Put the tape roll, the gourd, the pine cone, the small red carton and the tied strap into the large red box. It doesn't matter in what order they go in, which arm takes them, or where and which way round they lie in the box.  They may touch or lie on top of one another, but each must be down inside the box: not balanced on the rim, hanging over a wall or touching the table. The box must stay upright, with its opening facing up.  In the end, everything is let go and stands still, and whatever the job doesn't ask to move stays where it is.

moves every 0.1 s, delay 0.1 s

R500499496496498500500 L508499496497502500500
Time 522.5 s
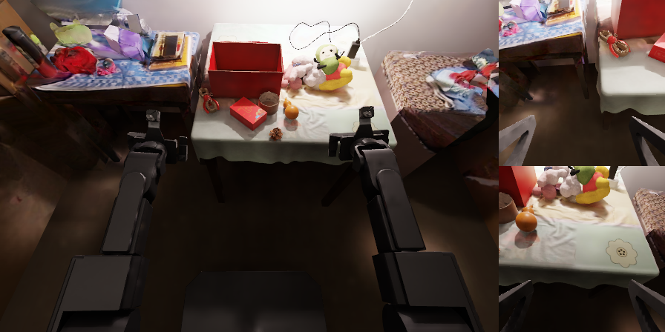C560 R577629352509554584599486498099e583606234 L443631351492555583599515500099e436606233

R498496492493495500500 L515496493493504501500
R500488489492492499500 L526490489491508501489
R502485485490490498500 L533486487489510501489
R503488490494494498500 L523488491494506500494
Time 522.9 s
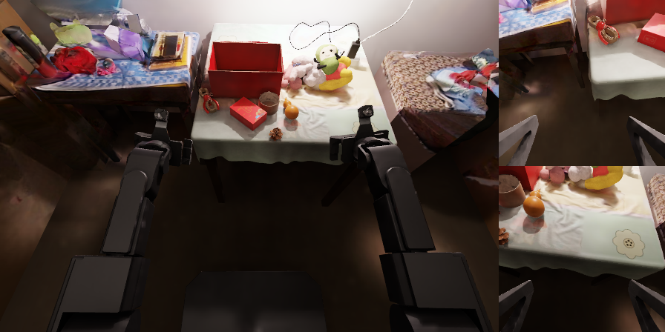C560 R576629347501567574599487509099e587605234 L451631345498568573598515489087e436606234

R500489489494494498500 L524486493495506500493
R496493484489491498500 L529489488490508501493
R500489489493493498500 L528487492494507501500
R503488490493493497500 L530485493493507500493
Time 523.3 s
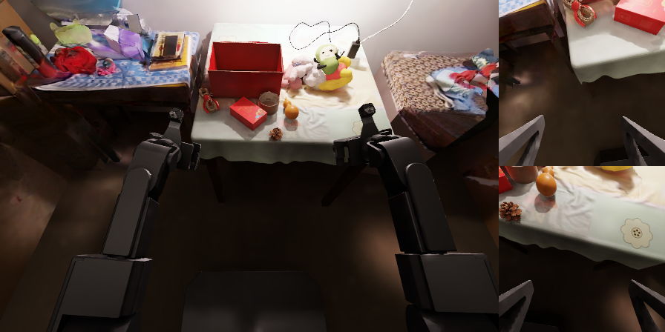C560 R576627342497576565597488519099e592603234 L458630340502576565597515479080e436606235

R497488486489491498500 L534484491490508501493
R500487491493493498500 L532482497494507500496
R501484495494493498500 L532482496494507500492
R497485490490492498500 L533486490490508501492
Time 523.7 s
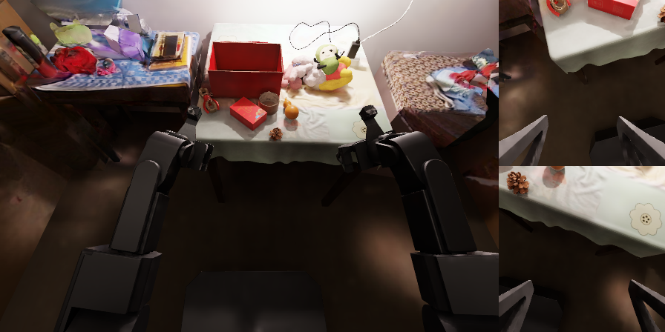C560 R576627334492586551595491530099e597601234 L467627335506585552594513469071e439606238

R500485495494493497500 L531485494493507500500
R499485494494493497500 L533483495494506500493
R498487488490492497500e524484514 L533485490490507501492
R498486494493493497500e527482514 L532486494493507500495
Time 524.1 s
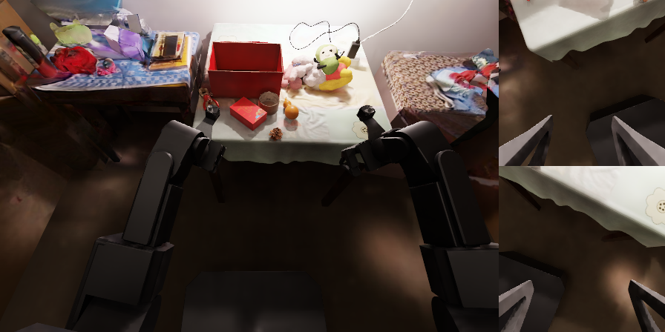C560 R574624327488594533591497542099e603597238 L483624328512594533591502459057e437602249

R504485493493492494500 L520486496495509507492
R498487488490491497500 L514489492491509509492
R497489491493492497500 L516489493493510509500e469435578
R508490487497489493500 L526490490494511507493
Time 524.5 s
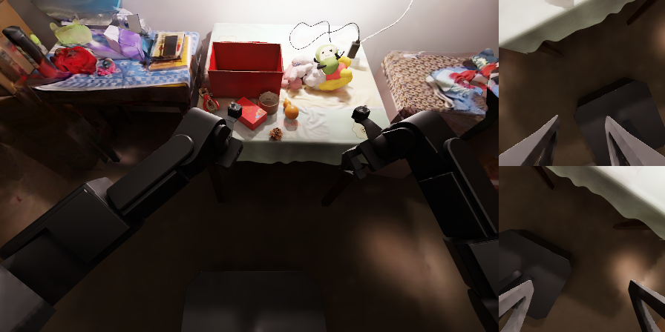C560 R574621323489598519587500549099e614589243 L489621326510597521587502452048e422587271

R498493481497488499500e526474502 L531495484492510504493
R492497477496487500500e523476501 L529498484493510504500
R500499479502488500500 L531502490500512501500
R500499484507489504500 L532509492504514497500
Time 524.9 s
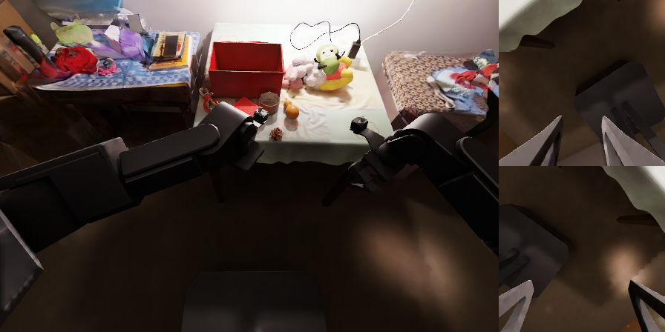C560 R574620316488598514578501563099e626577243 L502619320509599511578500438041e425574289

R498503481505491504500e521479486 L525516488502511498500e513493512
R499507481504493504500e520477488 L523522485501510498500e511494511
R501504483505491503500 L523521490506514498500
R498502487503494503500 L520512497506510497500
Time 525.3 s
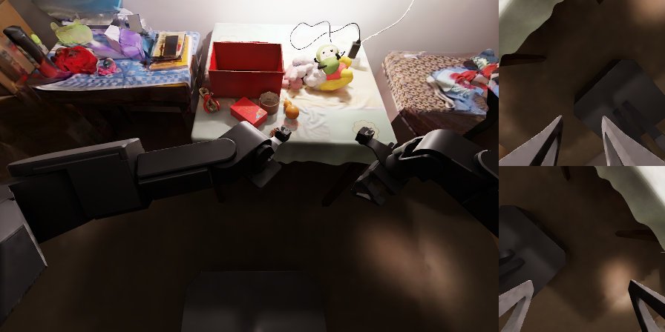C560 R574621310479596521570500571099e633570239 L513626315517598514566499425041e429573292

R498504488501496503500 L518515491503509497500
R497500494503496503500 L518516492503509497500e509502503
R501500494502497502500 L517519489502508498500e511503502
R501499496 L511512492501506499500
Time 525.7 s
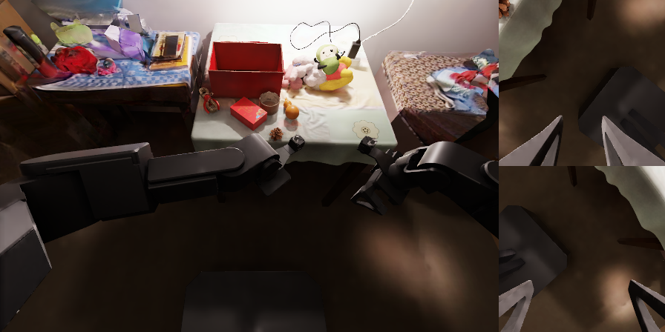C560 R573623307475595521567501574099e634568236 L519630313523596516557500418041e431573292

R501499498 L509507497501504499500
R500498499 L508509497501504499500
R500498499 L509510495501504499500
R500498500 L509509494500504499500
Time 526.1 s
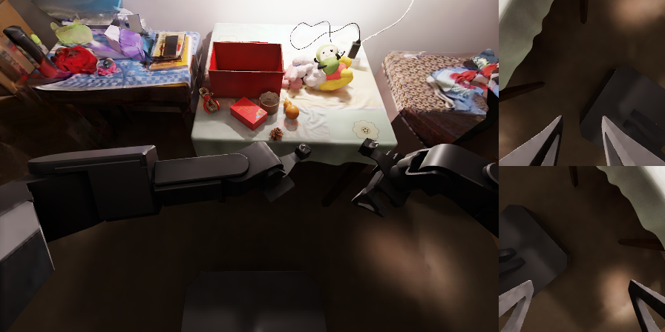C560 R573623306474594521566501575099e635568236 L522633311527595516551500414041e433574293

R500498500 L507508494500503499500
R500498500 L506508496500502499500
R500498500 L507508495500503499500
R500498500 L507509494500503500500
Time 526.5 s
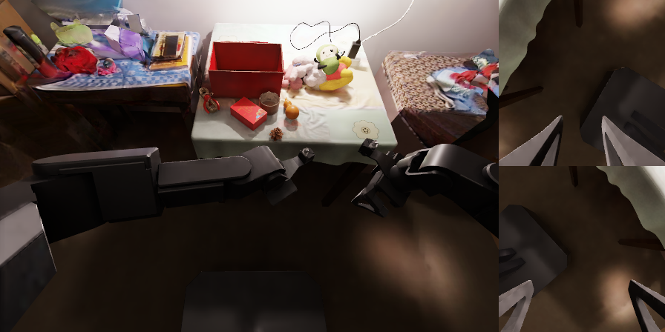C560 R573623306474594521566501575099e635568236 L525634310530594515547499412041e434575293

L506507495
L504505496
L503504498
L502503498
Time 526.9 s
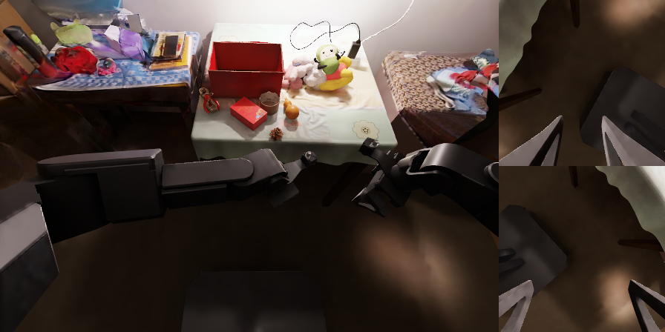C560 R573623306474594521566501575099e635568236 L526635309530594515546499411041e435575293

L502503498
L502503497
L502503498
L502503497
L502503497
L502503497
L502503497
L502503497
L502503498
L501502500
L500501501
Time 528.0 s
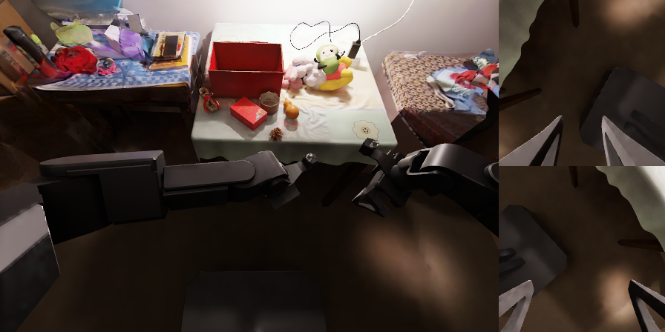C560 R573623306474594521566501575099e635568236 L526636309530594515545499411041e436575293

hold
B505500500
B510501500
B515501499
B519501499
B520502499
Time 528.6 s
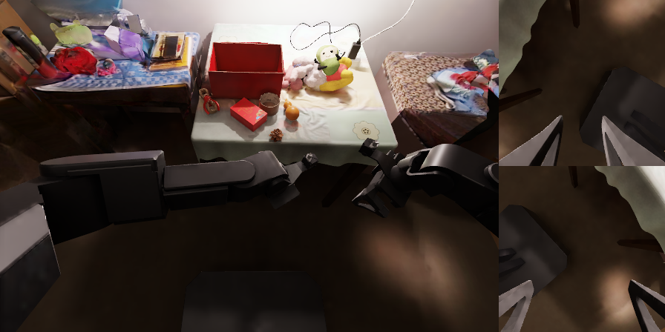C560 R571621305474594521565501576099e634566235 L524635307530594515546499411041e434574290

B521502499
B520502499
B520502499
B520502499
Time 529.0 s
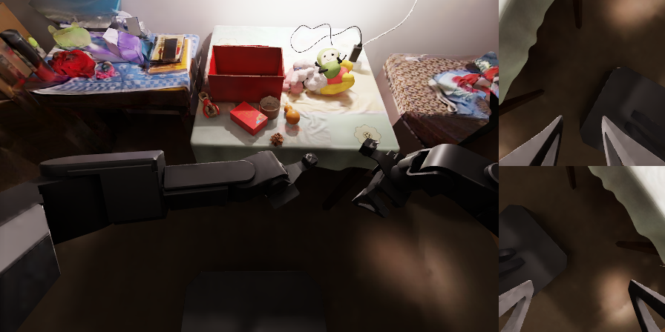C560 R570624308474594521565501576099e633569238 L523638310530594515547499412041e433577292

B520502499
B520502499
B520502499
B520502499
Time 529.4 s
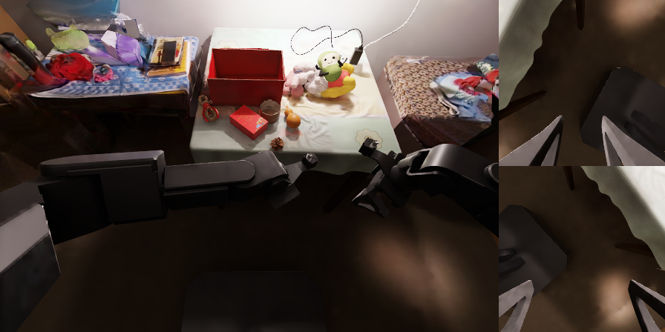C560 R568618305474594521565501576099e631563235 L521631307530594515547499411041e431570290

B520502499
B520502499
B521502499
B521502499
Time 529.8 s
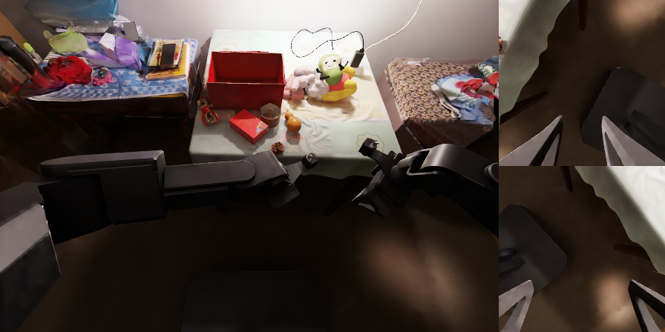C560 R570622305474594521566501575099e632567234 L523636308530594515545499411041e433575292

B521502498
B520502498
B520502499
B520502499
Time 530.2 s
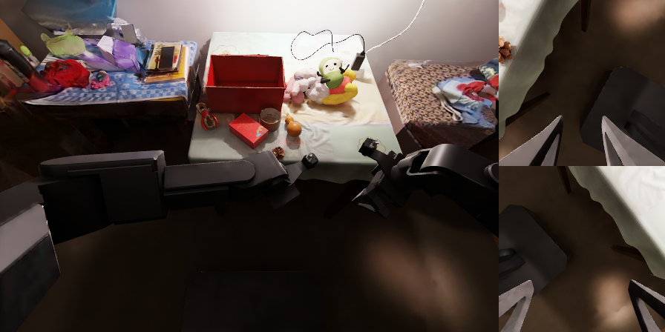C560 R572622305474594521566501575099e634567234 L525635307530594515546499411041e435575291

B520502499
B520502499
B520502499
B520502499
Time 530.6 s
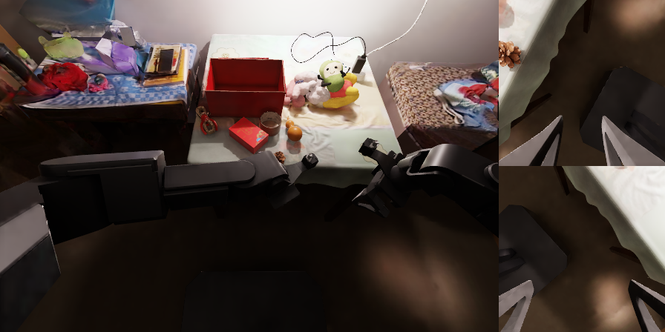C560 R566625305474594521566501575099e628570234 L519639307530594515546499411041e429578291

B520503499
B520503498
B520503498
B520502499
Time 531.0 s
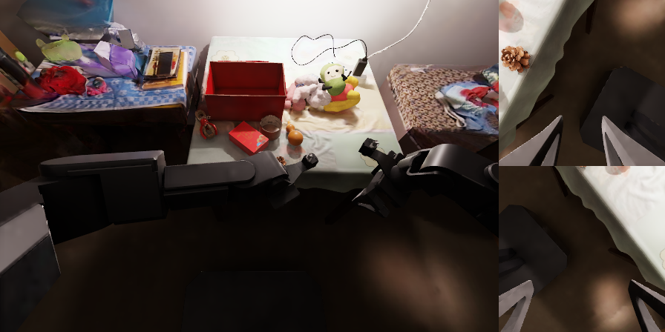C560 R571618304474594522567501575099e632563233 L523631307530594514545499411041e433571291

B520502499
B520502499
B521502499
B521502499
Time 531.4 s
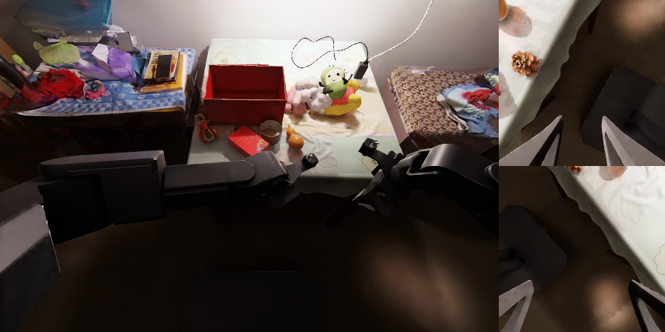C560 R571623307474594521566501575099e633568236 L524637309530594515545499411041e434576293

B521502499
B520502499
B520502499
B520502499
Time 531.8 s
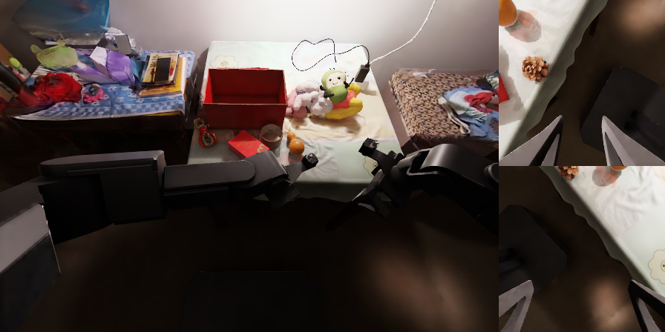C560 R571623306474594521566501576099e633568236 L523637309530594515546499411041e433576292

B520502498
B520502498
B520502499
B520502499
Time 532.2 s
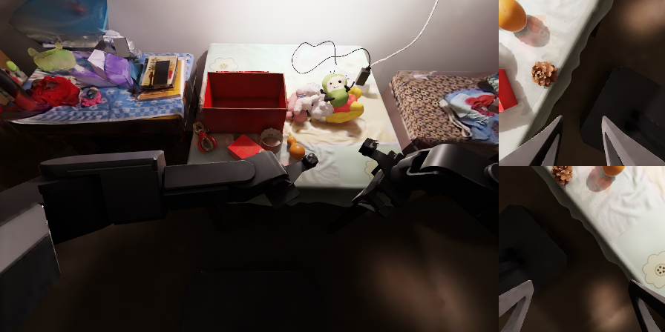C560 R570623306474594521565501576099e633568236 L523636307530594515547499412041e433576290

B520502499
B520502499
B520502499
B520502499
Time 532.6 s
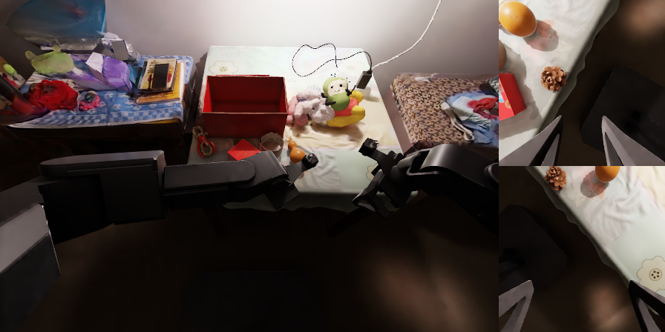C561 R570624305474594521566501575099e632569234 L523637308530594515545499411041e433577292

B520502498
B520502499
B521502499
B521502499
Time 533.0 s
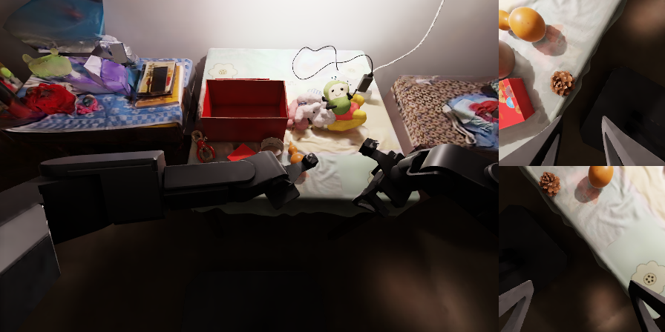C560 R564624306474594521566501575099e625569236 L516637309530594515546499411041e426576293

B521502499
B520502499
B520502498
B520503498
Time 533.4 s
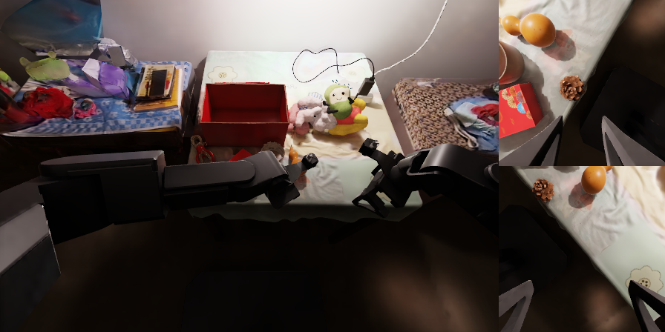C560 R568625307474594521566501575099e630570236 L521639309530594515546499411041e430578293

B520503499
B520503499
B520502499
B520502499
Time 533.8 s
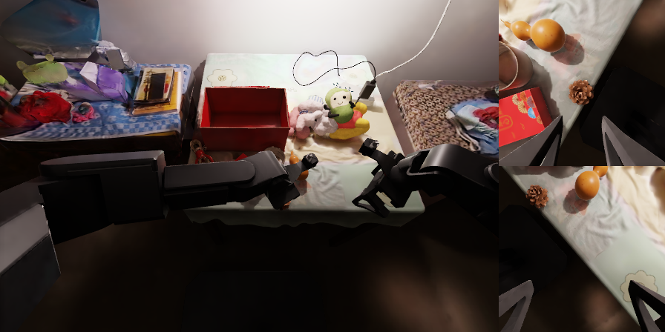C560 R570625305474594521566501575099e632570234 L523639307530594515546499411041e433578291

B520502499
B520502499
B520502499
B520502499
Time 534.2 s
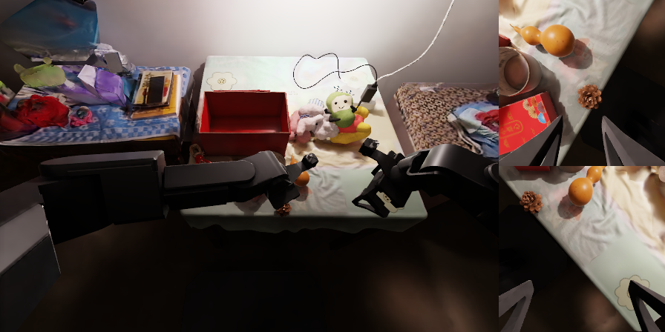C560 R570624307474594521566501575099e632569236 L523637309530594515546499411041e433577292

B521502499
B521502498
B521502498
B520502499
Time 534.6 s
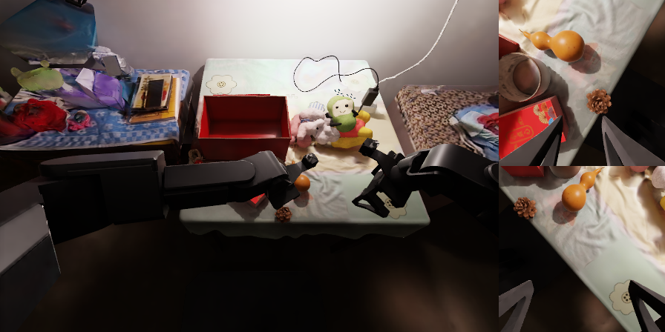C561 R576624306474594521566501575099e637569235 L529638309530594515545499411041e438577292

B520502499
B520502499
B520502499
B520502499
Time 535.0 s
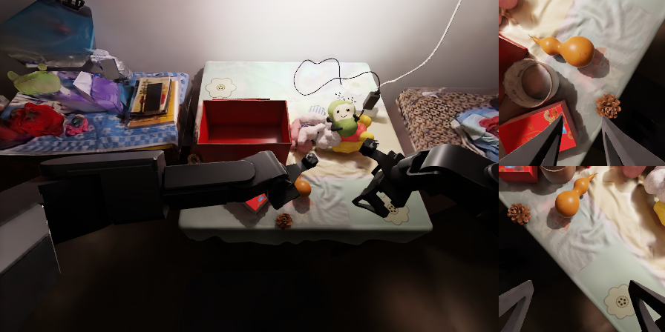C560 R570622307474594521565501576099e633567237 L523636308530594515547499412041e433575291

B520502499
B520502499
B520502499
B520502499
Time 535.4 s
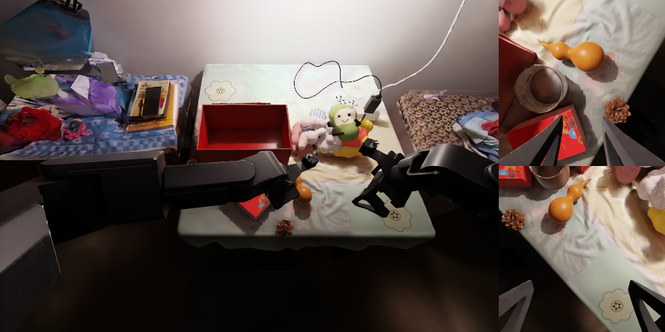C560 R573620310474594522566501575099e635565239 L526634313530594514545499411041e436573297

B520502499
B520502498
B520502498
B520502498
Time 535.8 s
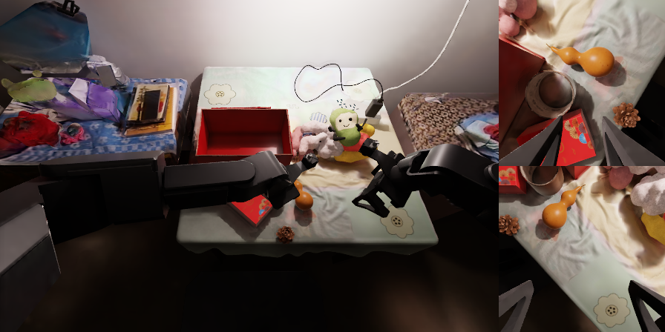C560 R571622307474594521566501575099e632567236 L523636309530594515546499411041e433575293

B520503499
B515502499
B511502500
B506501500
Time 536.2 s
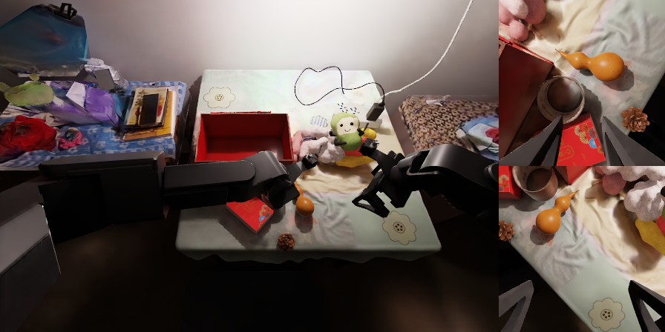C560 R567624304474594521566501576099e629569233 L519638306530594515546499411041e429577289

hold
hold
hold
L500508500501501499500
L500514500
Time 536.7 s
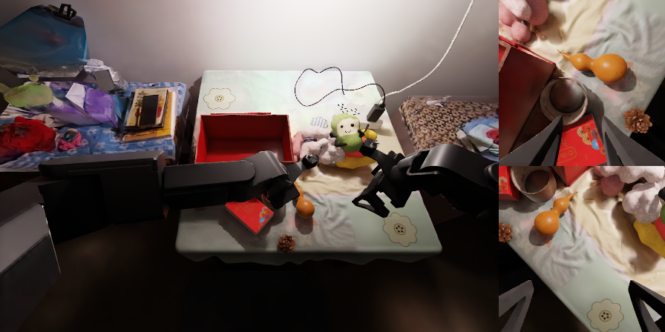C560 R570623309474594521566501575099e632568238 L523637311531594515546500411041e433576294

L497516498
L497516496
L499514496
L500514497
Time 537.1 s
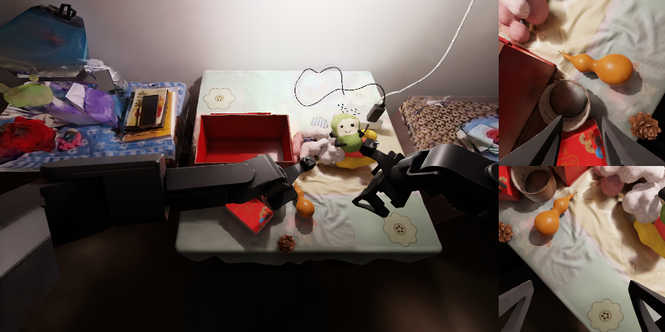C560 R570623309474594521566501575099e632568238 L523641312532593516545500411041e433577294

L500513496
L500510496
L499510496
L499511496
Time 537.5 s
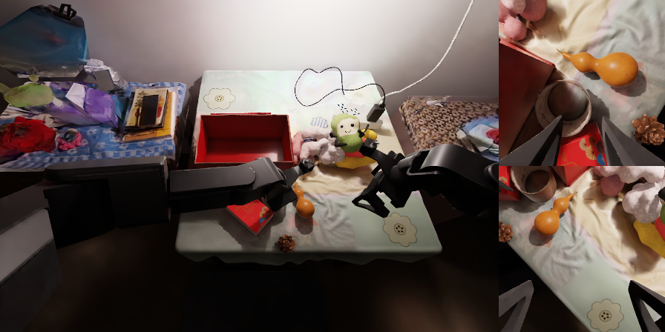C560 R570623309474594521566501575099e632568238 L523644313532593516545500411041e434578293

L499512495
L500509495
L500505496
L500504497
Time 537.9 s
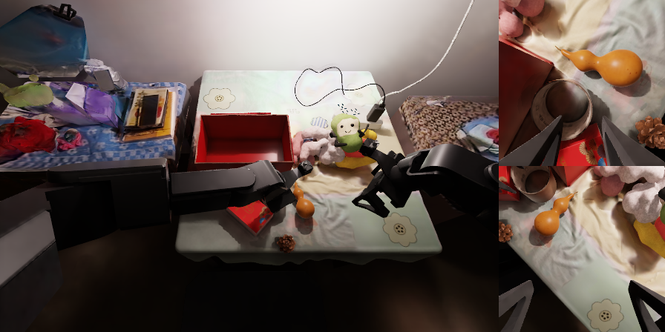C560 R570623309474594521566501575099e632568238 L523646312531594516546500411041e434579293

L500503497
L500503497
L500503496
L500503496
L500503496
L500503496
L500503496
L500503497
L500502498
hold
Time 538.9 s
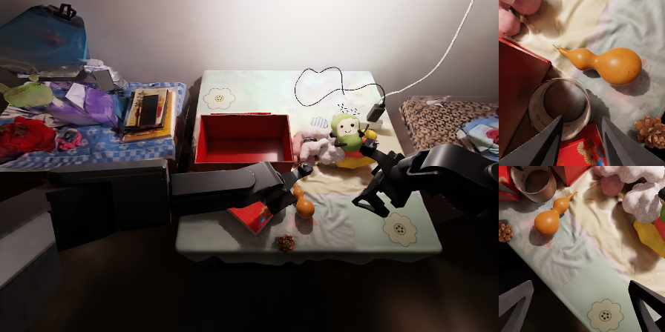C560 R570623309474594521566501575099e632568238 L523647311531594516545500411041e434579292

hold
L499501494
L498501489
L502509490
L506516496
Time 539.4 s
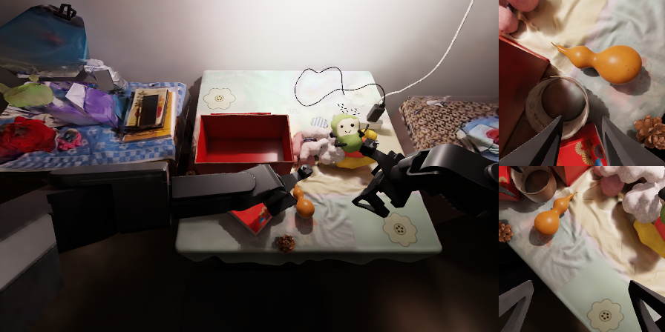C560 R570623309474594521566501575099e632568238 L523648310531594516546500411041e435580292

L508521504
L509524506
L506521505
L502518503
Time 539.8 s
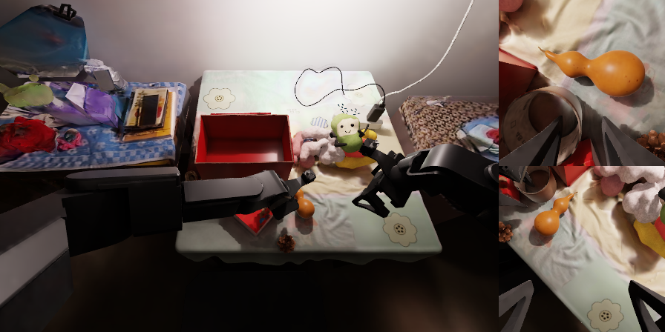C560 R570623309474594521566501575099e632568238 L527655310532593516545500411041e439582291

L499510503499499501495
L498504501499499501495
L500501501500500500490
L501500500500500500490
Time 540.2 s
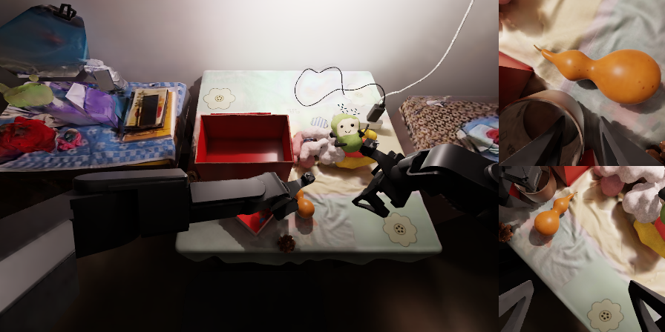C560 R570623309474594521566501575099e632568238 L527658311531594516545500411035e441583291

L500500500500500500490
L500500500499500500490
L500500500499500500490
L500500501500499500490
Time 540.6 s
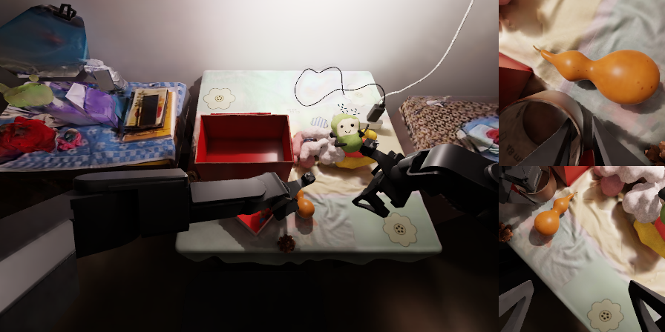C560 R570623309474594521566501575099e632568238 L527658311531594516545500411016e441583291

L500500501500499500492
L500500500500500500494
L500500500500500500495
L501500499499500500495
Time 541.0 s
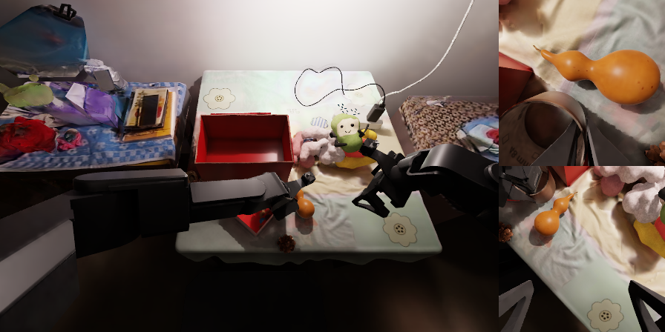C560 R570623309474594521566501575099e632568238 L527658311531594516545500411008e441583291

L500500499499500500495
L502490498500498500505
L504480495500497500500
L509463490500496498500
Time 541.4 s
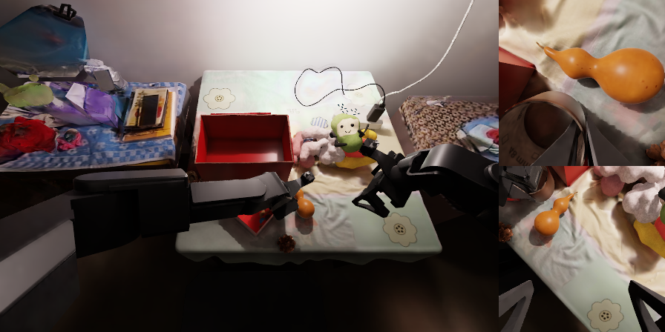C560 R570623309474594521566501575099e632568238 L527656310528595516548501412008e441583291

L511452488500495497500e493502496
L514443488500495496500e496502497
L513442487500493496500
L512441487501493496500
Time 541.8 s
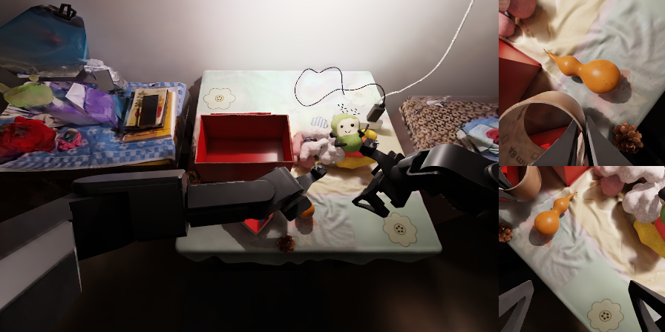C560 R570623309474594521566501575099e632568238 L529639306524595518557501418008e441583291

L513439489501494495500
L504444507501493495500
L490450528503492496500
L480467538503491498500e481471521
